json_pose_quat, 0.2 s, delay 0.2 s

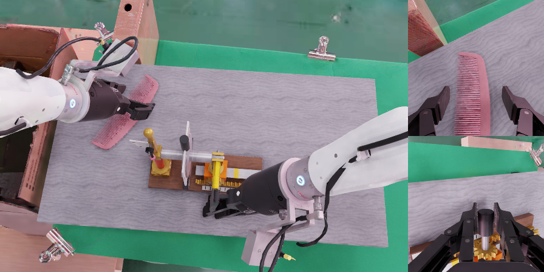R 359 -4 207, -8 49 -87, -1 87 50, 21. L 591 176 196, 44 -26 -86, -49 -87 2, 73. Camera 232 3 990, 34 3 -94, 8 -100 0
{"right": {"position": [0.359, -0.004, 0.207], "rotation": [0.038, 0.015, -0.966, -0.257], "gripper": 0.021}, "left": {"position": [0.591, 0.176, 0.196], "rotation": [0.074, 0.934, -0.240, 0.254], "gripper": 0.073}}

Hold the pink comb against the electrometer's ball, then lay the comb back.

{"right": {"position": [0.359, -0.005, 0.207], "rotation": [0.037, 0.013, -0.946, -0.321], "gripper": 0.011}, "left": {"position": [0.585, 0.184, 0.219], "rotation": [0.070, 0.934, -0.239, 0.254]}}
